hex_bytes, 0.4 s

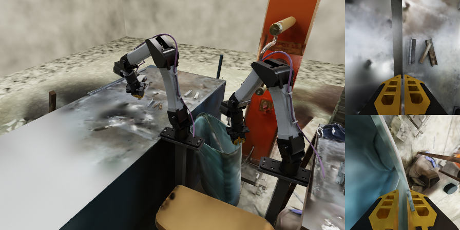R 335 726 894, 18 98 -1, 98 -18 7, 11. L -184 568 1115, 20 90 38, 95 -9 -29, 2. Camera 1413, 0 53 85, 100 0 0

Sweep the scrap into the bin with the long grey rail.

7FF802800800800800FFF7C68217CB80381B7D3FFF
